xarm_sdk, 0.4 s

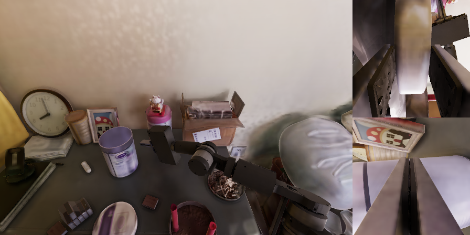R 636 140 116, 46 83 -33, -16 -29 -94, 0. L 287 226 12, 90 -43 2, -2 0 100, 24. Base. Camera 145 0 583, 83 0 -56, 0 -100 0
right.set_servo_cartesian([635.7, 139.5, 116.3, -109.3, 0.2, -29.1])
right.set_gripper_position(0)
left.set_servo_cartesian([287.2, 226.1, 11.6, 89.1, -0.5, 64.3])
left.set_gripper_position(239)
base.move(0.0, 0.0, 0.0)

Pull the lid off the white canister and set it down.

right.set_servo_cartesian([635.7, 139.5, 116.4, -109.3, 0.2, -29.1])
left.set_servo_cartesian([287.2, 226.0, 9.8, 89.7, -0.5, 64.3])
left.set_gripper_position(416)
